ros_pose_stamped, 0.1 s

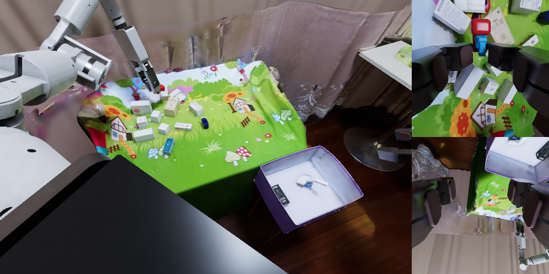R 695 -249 195, 24 69 -68, -95 33 -1, 101. L 526 661 104, 2 -32 -95, -25 -92 31, 24. Base. Head 34 53. Camera 51 36 710, 50 35 -79, 57 -82 0
right_pose: {position: {x: 0.6948, y: -0.2490, z: 0.1953}, orientation: {x: -0.534, y: 0.746, z: 0.228, w: 0.327}}
right_gripper: {position: 0.1010}
left_pose: {position: {x: 0.5265, y: 0.6609, z: 0.1044}, orientation: {x: 0.979, y: -0.123, z: 0.030, w: 0.161}}
left_gripper: {position: 0.0239}
base: {forward: 0.0000, left: 0.0000, turn_left: 0.000}
head: {pan: 0.601, tilt: 0.919}

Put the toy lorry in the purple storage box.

right_gripper: {position: 0.1006}
left_pose: {position: {x: 0.5256, y: 0.6444, z: 0.1045}, orientation: {x: 0.979, y: -0.122, z: 0.030, w: 0.158}}
left_gripper: {position: 0.0233}
base: {forward: 0.0000, left: 0.0000, turn_left: 0.001}
head: {pan: 0.600, tilt: 0.918}
